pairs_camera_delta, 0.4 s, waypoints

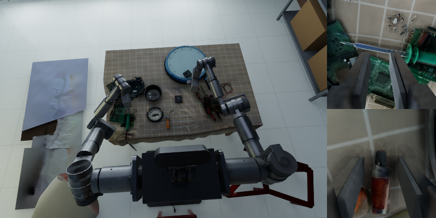R 228 -168 1351, 2 35 94, 11 -93 35, 25. L -238 -49 1204, 2 37 93, 24 90 -36, 15. Camera 1213, -2 -37 -93

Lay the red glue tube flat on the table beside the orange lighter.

R: position x=+0 y=+3 z=+5 rotation rx=-0.2 ry=-0.1 rz=+0.1 grip=-7 | L: position x=+0 y=+0 z=+0 rotation rx=+0.0 ry=+0.0 rz=+0.1 grip=-1
